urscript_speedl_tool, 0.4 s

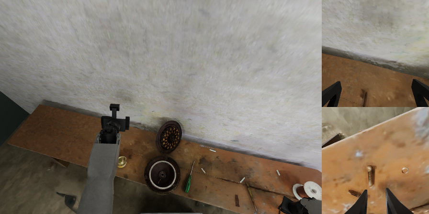R 652 1031 35, -2 100 1, -81 -2 59, 23. L -236 730 433, -9 62 78, 99 13 1, 89. Base. Camera 1063, -1 82 57, 100 1 0

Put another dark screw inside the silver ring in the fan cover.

speedl(in_tool([0.021, -0.007, 0.019, -0.01, 0.02, 0.52]), a=5) # right
rq_move(186) # right
speedl(in_tool([0.000, 0.000, 0.000, 0.00, 0.00, 0.00]), a=5) # left
rq_move(3) # left
set_base([0.000, 0.000, 0.000])
